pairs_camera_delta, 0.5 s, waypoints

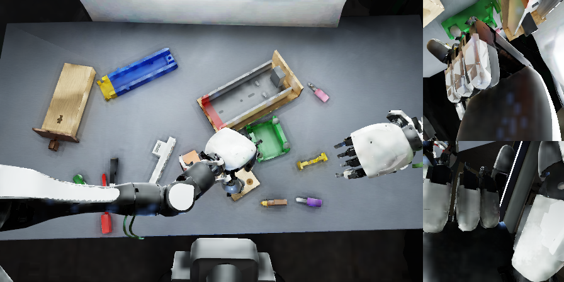R 319 63 745, 6 73 68, 99 -10 3, 33, tips 39 101 69, 40 44 76, 25 72 4, 39 72 -9, 55 69 -26. L 79 82 835, 67 55 49, 50 -83 25, 23, tips 30 -93 68, 31 -47 68, 17 -69 6, 32 -69 -7, 46 -70 -20. Camera 867, -2 -29 -96

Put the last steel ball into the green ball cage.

R: position x=+0 y=+0 z=+0 rotation rx=+0.1 ry=+0.0 rz=+0.1 grip=+6 thumb thumb_x=+0 thumb_y=+0 thumb_z=+0 index index_x=+0 index_y=+0 index_z=+0 | L: position x=-11 y=+31 z=-9 rotation rx=-0.1 ry=+0.0 rz=+0.1 grip=+12 thumb thumb_x=+0 thumb_y=-2 thumb_z=+1 index index_x=+0 index_y=+1 index_z=+1
